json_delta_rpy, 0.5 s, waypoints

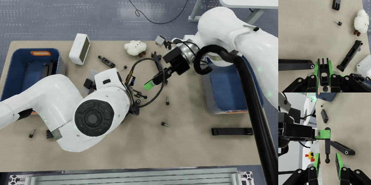R 532 -55 131, -46 80 -39, 48 -14 -87, 39. L 518 21 118, 46 -13 -88, 79 -40 47, 22. Camera 300 3 717, 33 -4 -94, -2 -100 3

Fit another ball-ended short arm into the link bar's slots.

{"right": {"position": {"x": 0.0, "y": -0.1, "z": 0.0}, "rotation": {"roll": 0.0, "pitch": 0.0, "yaw": 0.1}, "grip": 0.43}, "left": {"position": {"x": 5.4, "y": -9.5, "z": 5.1}, "rotation": {"roll": -4.4, "pitch": -0.6, "yaw": 8.3}, "grip": 0.00}}
